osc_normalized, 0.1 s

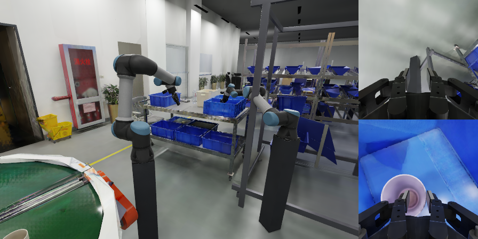R 990 -549 145, 45 14 -88, 29 -96 0, 30. L 445 225 315, -18 -38 -91, 91 -42 0, 30. Camera -1053 665 646, 91 -27 -30, -29 -96 0

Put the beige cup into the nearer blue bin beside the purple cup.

[-0.005, 0.001, 0.027, 0.000, 0.000, 0.000, 0.30, 0.000, 0.000, 0.000, 0.000, 0.000, 0.000, 0.29]
